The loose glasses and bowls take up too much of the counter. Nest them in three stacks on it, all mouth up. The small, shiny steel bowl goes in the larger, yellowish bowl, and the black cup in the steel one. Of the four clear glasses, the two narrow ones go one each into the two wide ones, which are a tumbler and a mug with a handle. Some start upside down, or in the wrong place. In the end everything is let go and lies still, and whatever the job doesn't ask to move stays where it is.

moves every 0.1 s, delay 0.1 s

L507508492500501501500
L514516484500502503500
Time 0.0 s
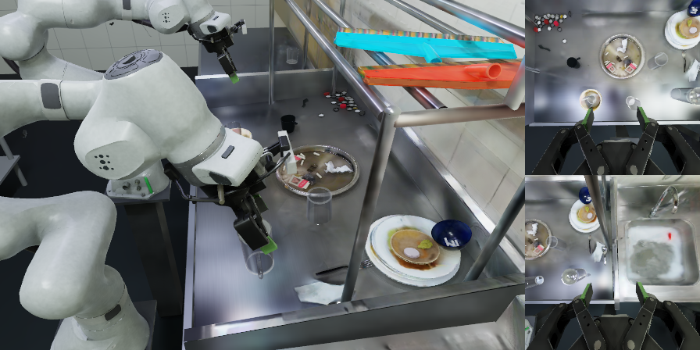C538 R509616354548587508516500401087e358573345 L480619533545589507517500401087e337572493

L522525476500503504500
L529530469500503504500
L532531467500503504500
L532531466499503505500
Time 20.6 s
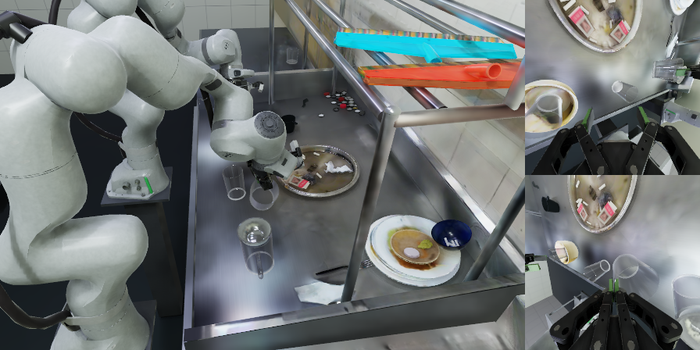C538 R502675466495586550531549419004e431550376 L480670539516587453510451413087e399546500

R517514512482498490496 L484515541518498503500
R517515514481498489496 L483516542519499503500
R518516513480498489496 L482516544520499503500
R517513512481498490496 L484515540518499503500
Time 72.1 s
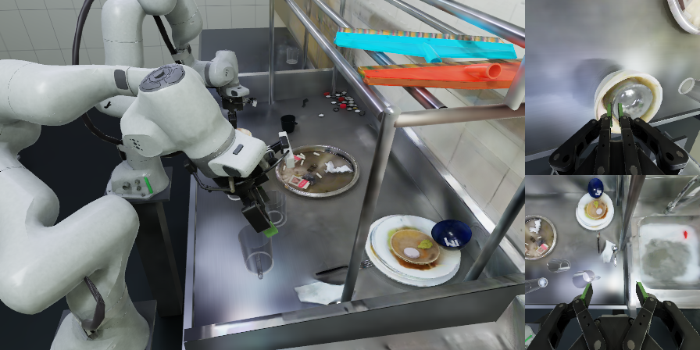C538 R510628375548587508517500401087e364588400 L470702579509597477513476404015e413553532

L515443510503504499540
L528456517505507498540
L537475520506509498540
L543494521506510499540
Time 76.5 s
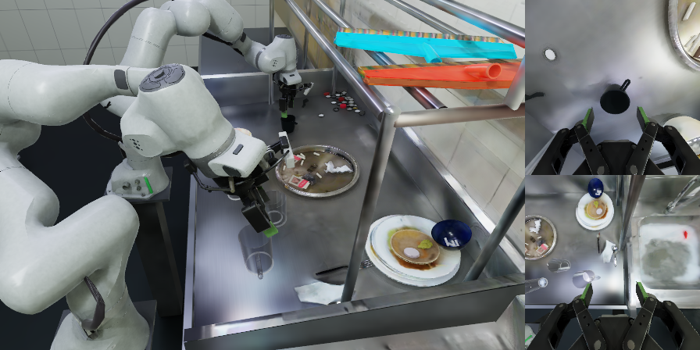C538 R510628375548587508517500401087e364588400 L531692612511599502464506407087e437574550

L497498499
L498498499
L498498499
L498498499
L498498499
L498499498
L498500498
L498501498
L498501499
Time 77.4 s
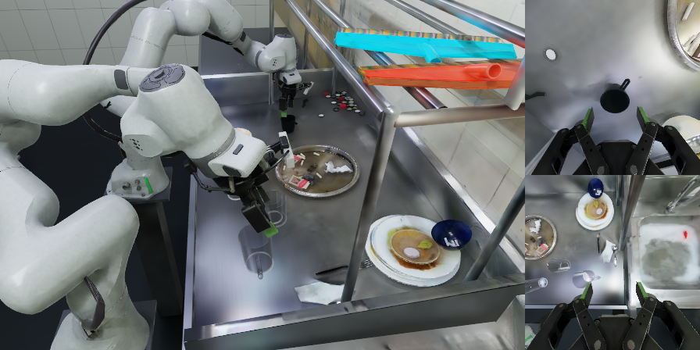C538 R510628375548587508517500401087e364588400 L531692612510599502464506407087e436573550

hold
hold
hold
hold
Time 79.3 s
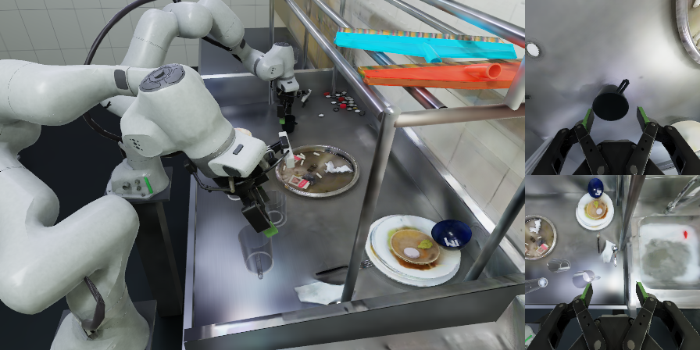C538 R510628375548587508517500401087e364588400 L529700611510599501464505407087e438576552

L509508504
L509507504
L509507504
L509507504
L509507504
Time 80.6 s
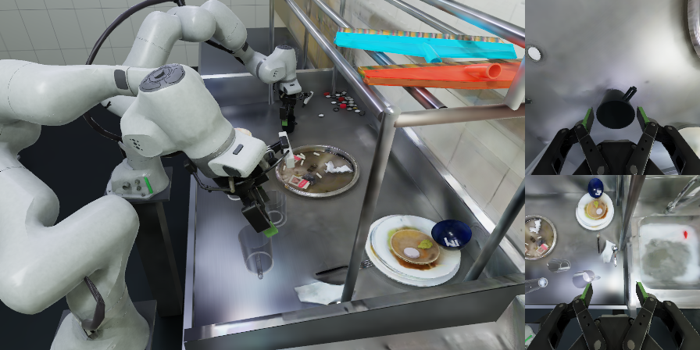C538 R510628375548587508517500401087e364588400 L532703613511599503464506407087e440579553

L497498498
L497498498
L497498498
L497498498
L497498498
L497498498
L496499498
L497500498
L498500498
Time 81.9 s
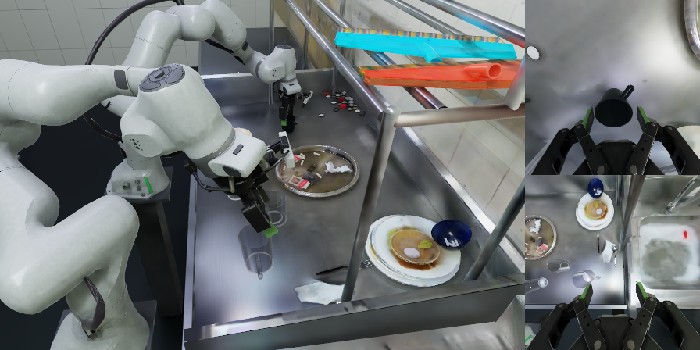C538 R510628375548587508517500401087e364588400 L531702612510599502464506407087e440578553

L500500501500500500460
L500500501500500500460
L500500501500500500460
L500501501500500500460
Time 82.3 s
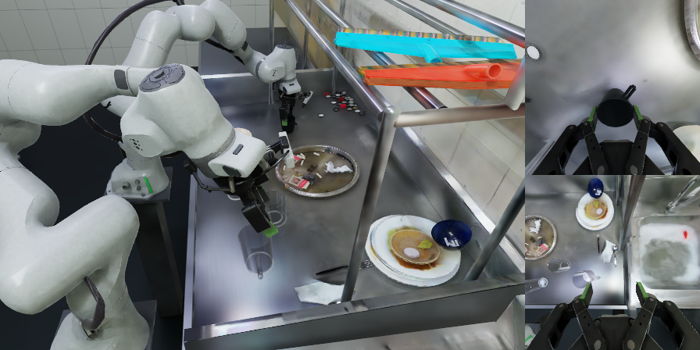C538 R510628375548587508517500401087e364588400 L531702612510599503464506407072e439578553

L501502500500500500460
L501501500500500499460
L502501501
L502501501
L502501501
L502501501
L500487500
L498473499
L486466492500499500490
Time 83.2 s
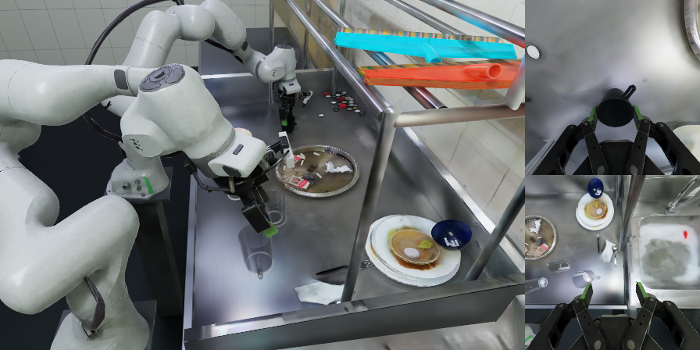C538 R510628375548587508517500401087e364588400 L531702612510599503464506407072e439577552

L473464483499498500490
L462466474498497500490
L455471468497496500490
L453475465497495500490
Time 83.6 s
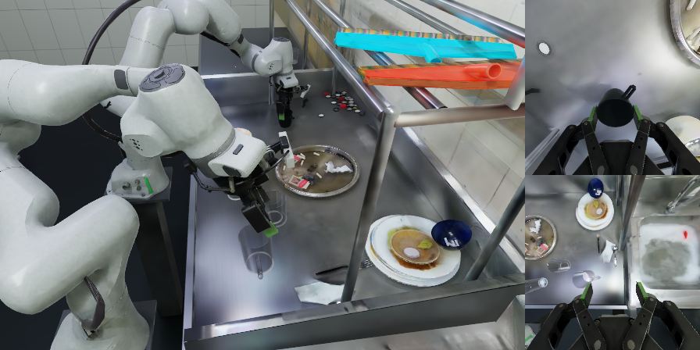C538 R510628375548587508517500401087e364588400 L526693610510599504465508407072e435571548

L454477465497495499490
L466483472498496498490
L467483473498496498490
L466482473498496498490
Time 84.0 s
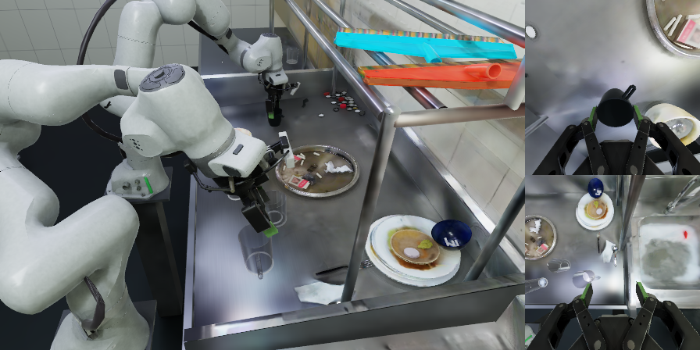C538 R510628375548587508517500401087e364588400 L514688603509600504468506405072e427561541

L463481471498495498490
L471483476499497498490
L469481476499497498490
L467480474499497498490
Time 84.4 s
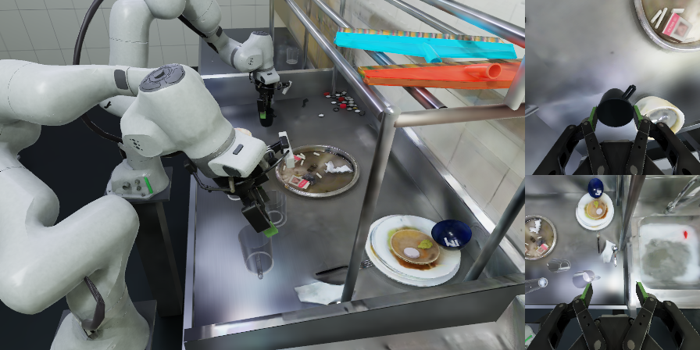C538 R510628375548587508517500401087e364588400 L504685596508600503472505404072e421556533

L463479472499497497490
L471482478499498497490
L469480477500498497490
L467480476500498498490
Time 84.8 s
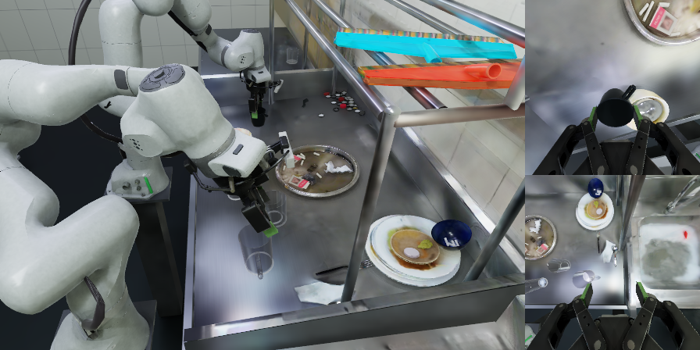C538 R510628375548587508517500401087e364588400 L495681590508600503476504403072e415551524

L464479474500497497490
L472481479
L469480478500498498490
L467480477500498498490
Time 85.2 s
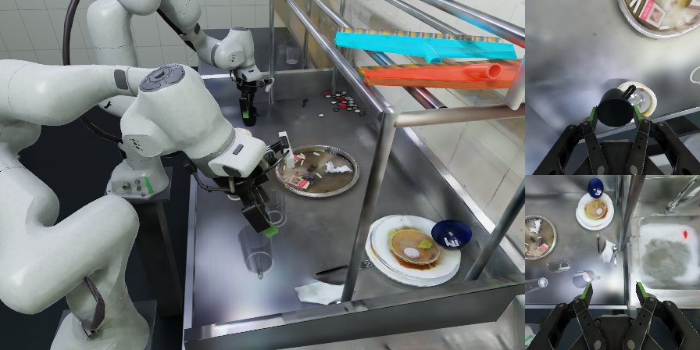C538 R510628375548587508517500401087e364588400 L486678584509600503480505402072e409548514

L463480474499498498490
L470482478
L472491480499498498490
L476500481499497498490
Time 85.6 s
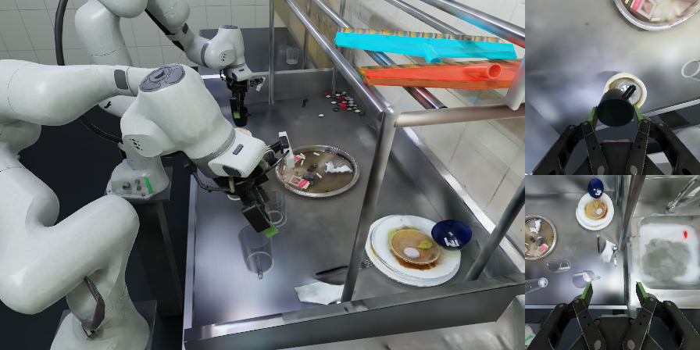C538 R510628375548587508517500401087e364588400 L477675578509600503483505402072e403546504

L479507482498497498490
L483509485499497497490
L490505490500498497490
L496504494500498496490
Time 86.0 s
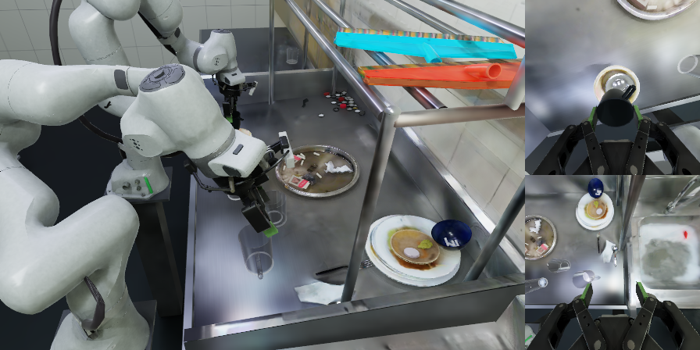C538 R510628375548587508517500401087e364588400 L469679573507600503486504401072e400546499

L501503497500499496490
L504502498500499496490
L506503499500499497490
L507504499499499497490
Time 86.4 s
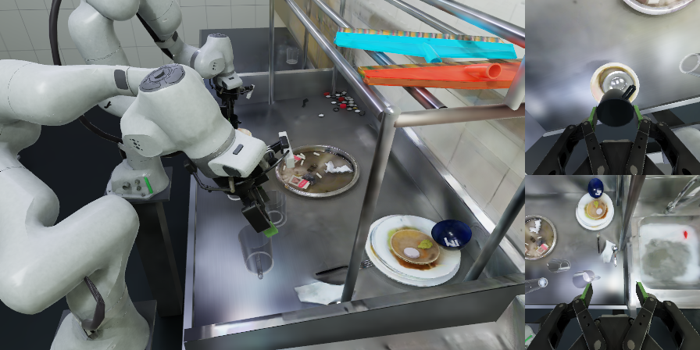C538 R510628375548587508517500401087e364588400 L467681572508600503488504401072e400546499

L508506499499499497490
L509507499499499497490
L510506499499499497490
L510504499498499497490
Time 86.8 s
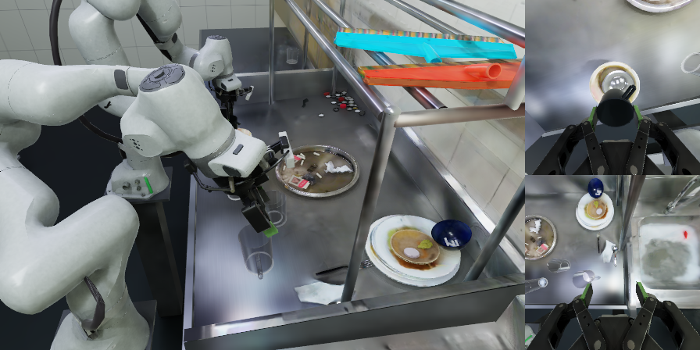C538 R510628375548587508517500401087e364588400 L467683572508600504488505401072e400546500

L510502499
L510500500
L510499500
L510499500
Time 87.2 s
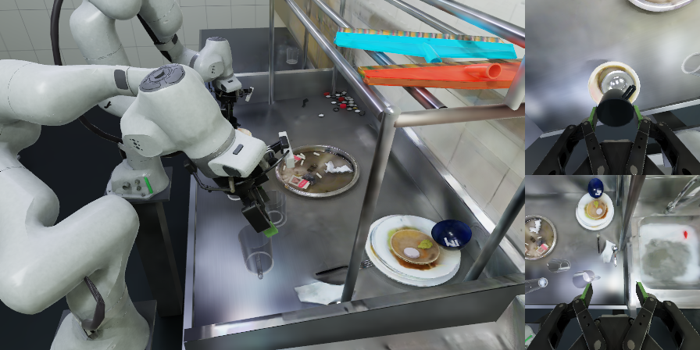C538 R510628375548587508517500401087e364588400 L467684572509600503489504401072e401546501

L510499500
L508499500
L507499500
L504500500
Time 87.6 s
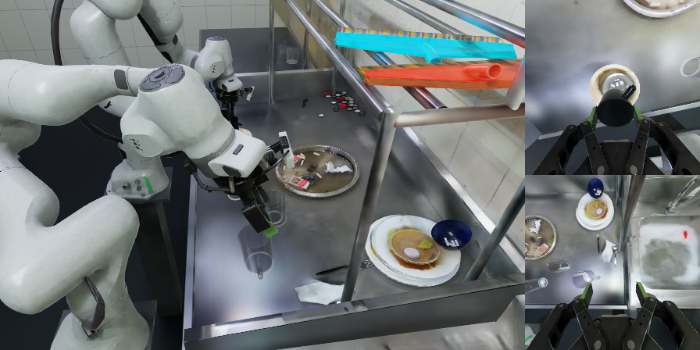C538 R510628375548587508517500401087e364588400 L468684572511599503490504401072e401546501

L502500500
hold
hold
hold
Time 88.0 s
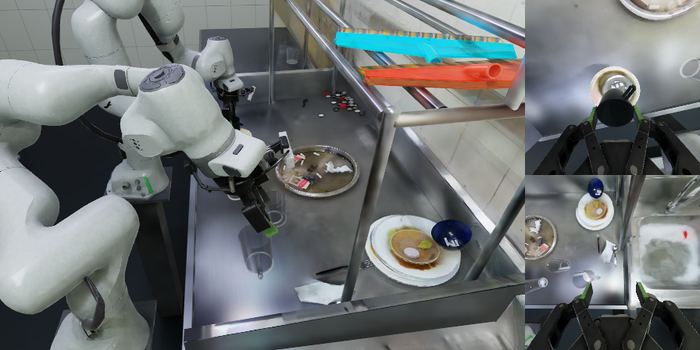C538 R510628375548587508517500401087e364588400 L469684572511599502489503401072e402546502

hold
L499499499500497500490
L499499498499493500490
L499499497499489501490
L498500497499487501490
L498500496499486501490
L497500496498485501490
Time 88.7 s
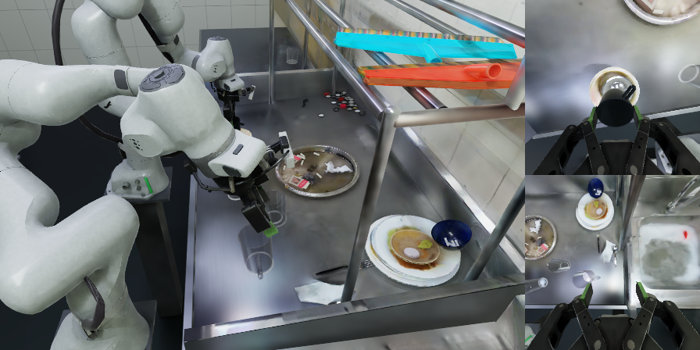C538 R510628375548587508517500401087e364588400 L470684571511599502497502400072e402546502

L496500496498485501490
L495500497498485501490
L494500497498485501490
L494500497498484501490
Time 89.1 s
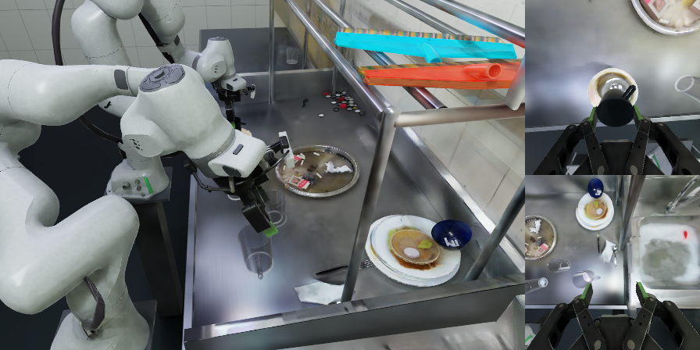C538 R510628375548587508517500401087e364588400 L471684570512599502510500400072e402546502

L493500496498484502490
L492500496498484502490
L491500497498484502490
L491499497498484502490
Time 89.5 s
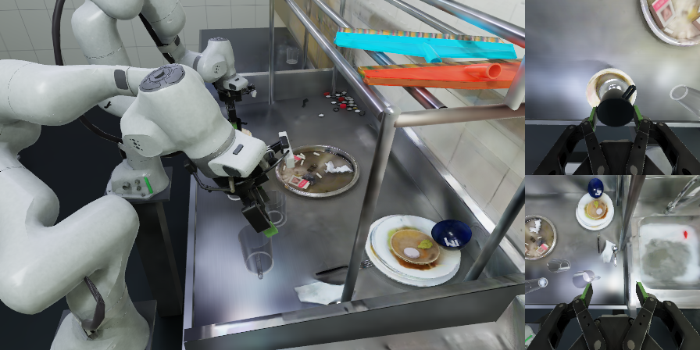C538 R510628375548587508517500401087e364588400 L471684569512599501523498403072e402546501

L491502497498485502490
L491504497498486502490
L492512498499489502490
L493520499500493502490
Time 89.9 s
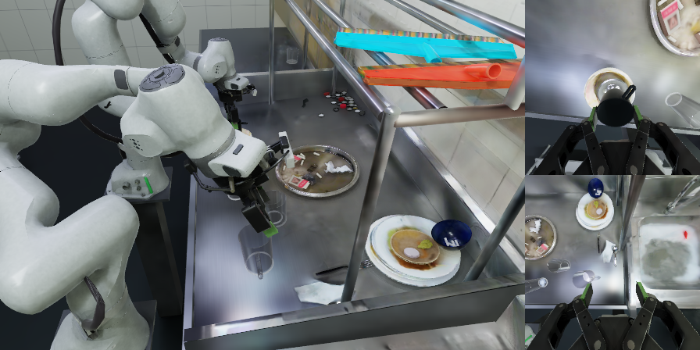C538 R510628375548587508517500401087e364588400 L471685568512599500535496406072e403546502

L494519501500495502490
L495522502500496501490
L496521503500497501490
L496519503
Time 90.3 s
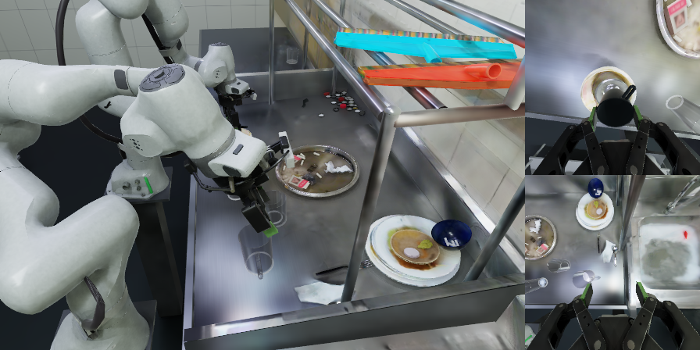C538 R510628375548587508517500401087e364588400 L471689568511599500538496408072e405546505

L496515502
L496513502
L496511503
L496510503
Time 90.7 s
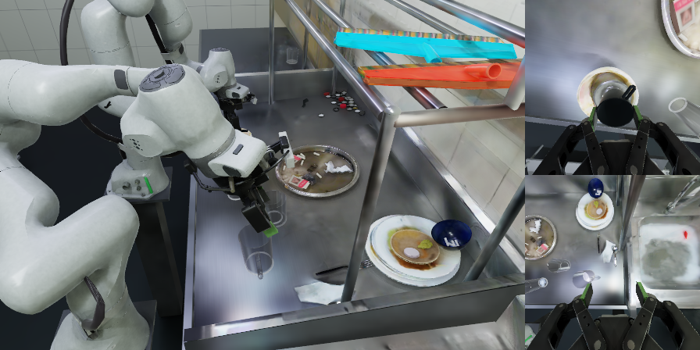C538 R510628375548587508517500401087e364588400 L471694568511599499538495408072e408547510

L496511503
L496512503
L496510503
L495507504
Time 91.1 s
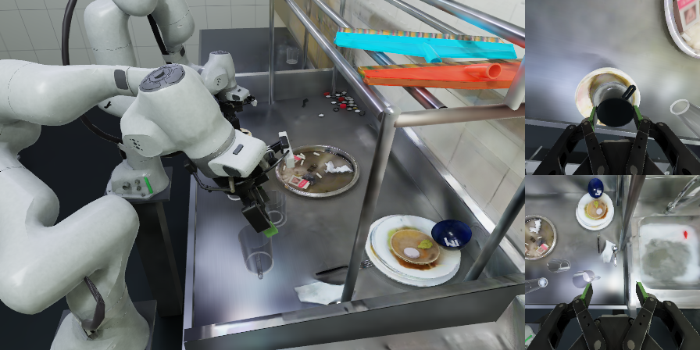C538 R510628375548587508517500401087e364588400 L471696568512599499539495408072e409547512

L495504504
L495502503
L496502503
L496501503
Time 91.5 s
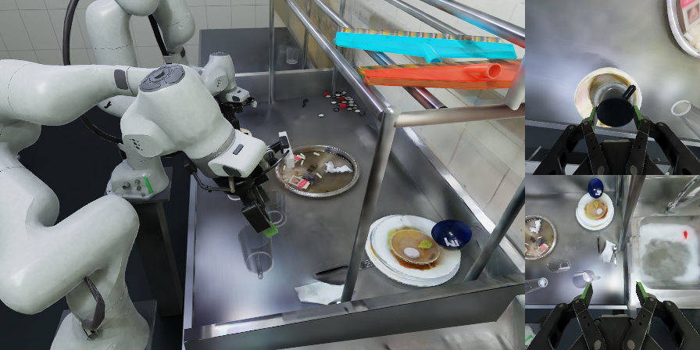C538 R510628375548587508517500401087e364588400 L471697568512599499539495408072e410548514

L496501503
L497501502
L498501501
L498501500
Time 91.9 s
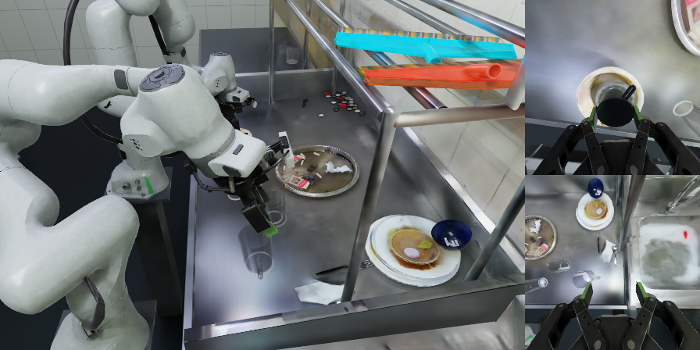C538 R510628375548587508517500401087e364588400 L471697569511599500540496408072e410548514

hold
hold
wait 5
L499501499500500500515
L499501499500500500515
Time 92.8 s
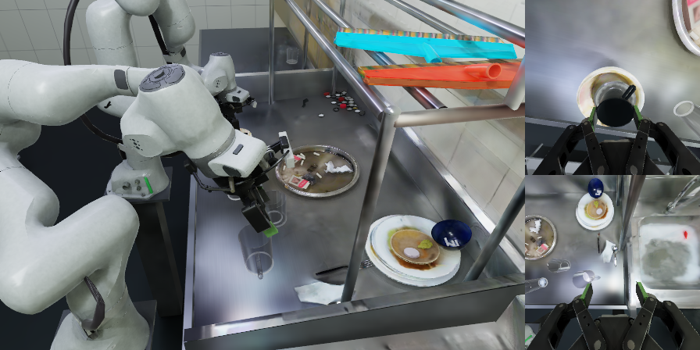C538 R510628375548587508517500401087e364588400 L470697569511599501540496408072e410548514

L499501499500500500515
L499500499500500500513
hold
L502498501
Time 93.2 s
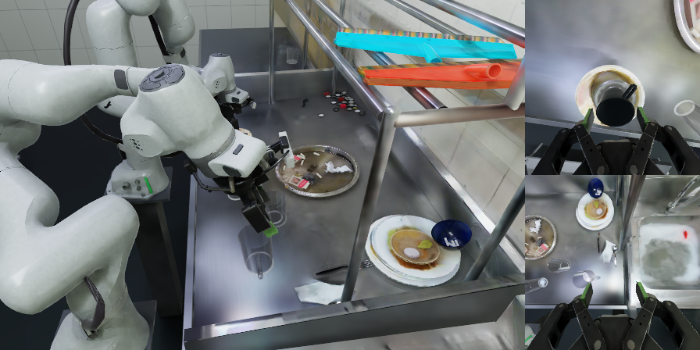C538 R510628375548587508517500401087e364588400 L470698568510599500540496408087e410548514

L502498501
L502498501
L502498501
L502498501
L502498501
R497506513499499501500 L500485500
R493512526499498502500 L499472500
R490518539498496503500 L492462498
R486521547498496503500 L485453496
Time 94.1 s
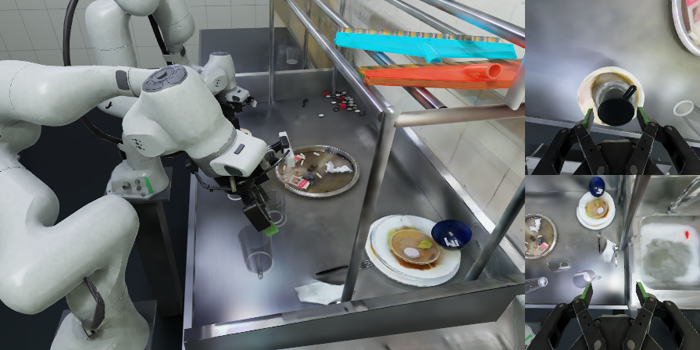C538 R510630377547588508518500402087e363588400 L470696569510599501540497408087e409547512

R484521550498496504500e482523497 L480450494
R485516538499498503500e486523500 L482459493
R486515536499498503500 L478464490
R486515536499498503500 L475468487
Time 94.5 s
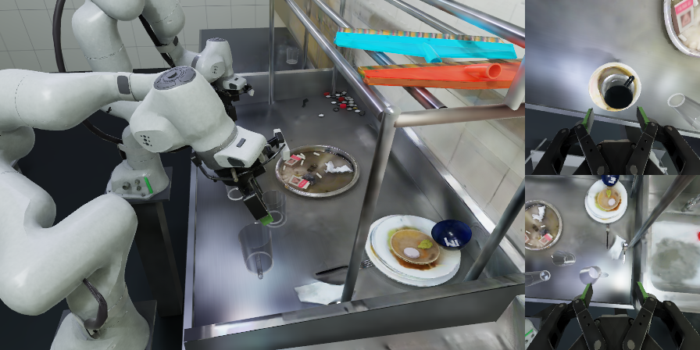C538 R507636390544590509524498403087e360592399 L467684570509600502541498409087e402546499

R485518543499498504500 L471468486
R487515537499498503500e492517500 L477473486
R486516539499498503500e492517501 L481475487
R486516539499498504500 L485479487
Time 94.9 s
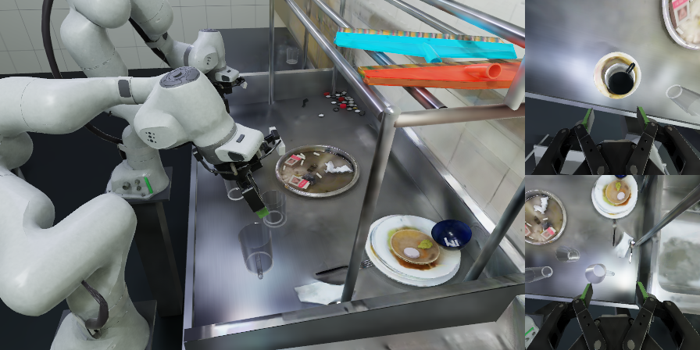C538 R504641400541591509528497404087e358596399 L459676570508600502541498409087e396548488

R485518542499498504500 L486481487499501498500
R487514535499499503500 L489485488498501498500
R486515537499499503500e495512500 L493489489498502498500
R485516539499498504500e495512501 L496493491499502497500
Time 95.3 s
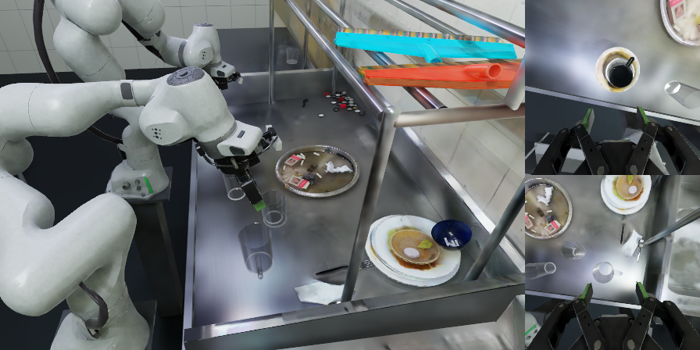C538 R502646411538592508532495405087e357600400 L456672568508600502542499409087e392549481

R484519543499498504500 L497496491499502497500
R486515534499499503500 L498497491498502498500
R486515535499499503500 L499497492498502498500
R485516537499498504500 L500497492498502498500
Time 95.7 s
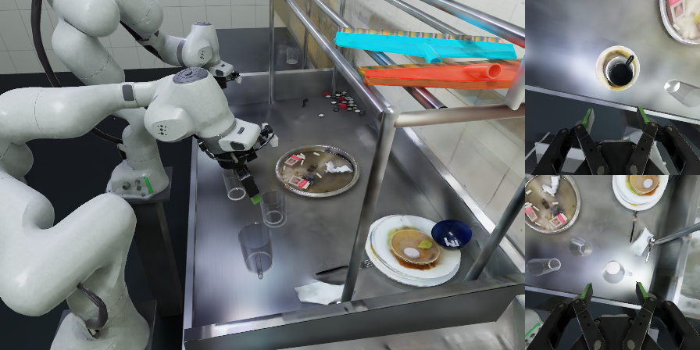C538 R499651422535593508536495407087e357602401 L455671568508600502541499409087e391550480

R483518542499498505500 L501497493499501497500
R485515535499499504500e500505502 L501497494
R485516537499499505500e501503503 L501498495
R485517539500498505500 L500499497
